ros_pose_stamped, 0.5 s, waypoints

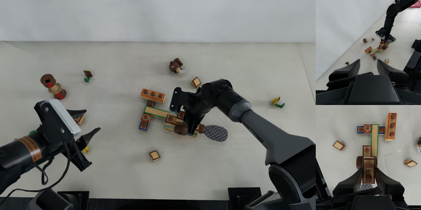R 286 -95 129, 7 22 -97, 96 -28 0, 31. L 175 165 368, 62 -45 -64, -73 -62 -27, 45. Camera 2 2 849, 42 1 -91, 1 -100 0
right_pose: {position: {x: 0.2860, y: -0.0952, z: 0.1288}, orientation: {x: -0.793, y: -0.598, z: -0.093, w: 0.068}}
right_gripper: {position: 0.0309}
left_pose: {position: {x: 0.1751, y: 0.1654, z: 0.3676}, orientation: {x: 0.796, y: -0.431, z: 0.420, w: 0.058}}
left_gripper: {position: 0.0448}

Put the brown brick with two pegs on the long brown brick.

right_pose: {position: {x: 0.2832, y: -0.0902, z: 0.1297}, orientation: {x: -0.789, y: -0.603, z: -0.096, w: 0.075}}
right_gripper: {position: 0.0000}
left_pose: {position: {x: 0.1751, y: 0.1653, z: 0.3676}, orientation: {x: 0.797, y: -0.431, z: 0.420, w: 0.057}}
left_gripper: {position: 0.0455}
